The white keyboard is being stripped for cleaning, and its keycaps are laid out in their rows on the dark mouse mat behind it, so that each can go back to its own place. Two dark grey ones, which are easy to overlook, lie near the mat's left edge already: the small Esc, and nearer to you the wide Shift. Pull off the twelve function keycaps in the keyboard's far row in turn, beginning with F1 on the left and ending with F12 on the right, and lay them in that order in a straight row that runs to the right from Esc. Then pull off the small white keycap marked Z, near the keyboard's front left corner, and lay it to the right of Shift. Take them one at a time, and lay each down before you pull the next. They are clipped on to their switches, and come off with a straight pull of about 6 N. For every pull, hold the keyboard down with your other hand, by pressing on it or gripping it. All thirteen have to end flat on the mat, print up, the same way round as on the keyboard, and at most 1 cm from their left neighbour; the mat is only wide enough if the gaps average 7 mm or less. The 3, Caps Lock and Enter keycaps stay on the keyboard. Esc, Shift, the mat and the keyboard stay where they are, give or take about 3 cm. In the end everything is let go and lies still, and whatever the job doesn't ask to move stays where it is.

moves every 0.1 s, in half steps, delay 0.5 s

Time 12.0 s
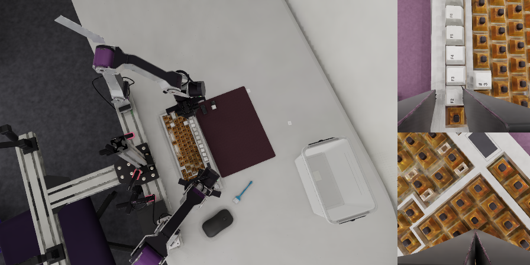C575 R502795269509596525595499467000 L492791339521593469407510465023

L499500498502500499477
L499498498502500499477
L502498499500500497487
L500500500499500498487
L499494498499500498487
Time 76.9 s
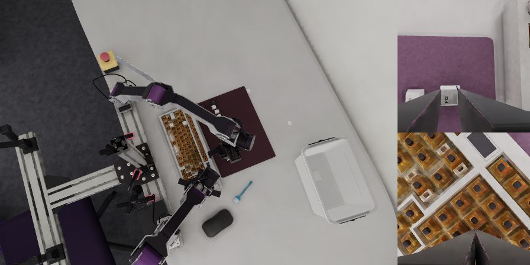C575 R502795269509596526595500468000 L533791295511594468407498463014

R499506498 L510498493
R499506498 L510498493
R499506498 L508498494
R499504498 L505498494
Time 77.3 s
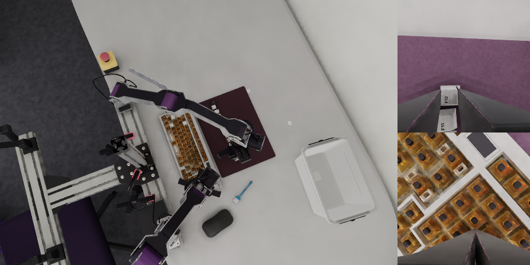C575 R502795269509596526595500468000 L541798296509594468407496462014

R499504498 L505498494
R499504498 L508496494
R499504498 L505496497
L502498496
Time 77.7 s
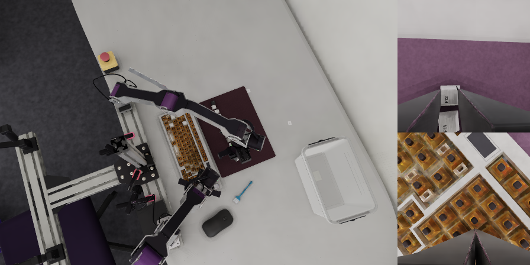C575 R502795269509596526595500468000 L541798295509594467407496462014

hold
R499502498
hold
hold
L500494500
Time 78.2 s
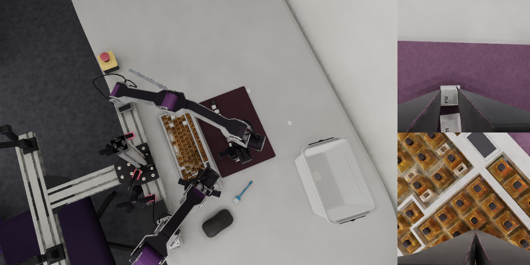C575 R502795269509596526595500468000 L542798295510594467407497463014

L500492500
L500492503
L497494507
R499504498 L497498507
R499504498 L496506508
R499504498 L496510508
R499504498 L495508506
R499504498 L495506506
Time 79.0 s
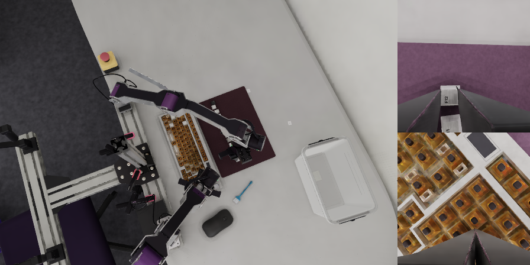C575 R502795269509596526595500468000 L542797295511594466407497463014

R499504498 L495506506
R499506498 L495506506
R499506498 L496506505
R499506498 L500502503
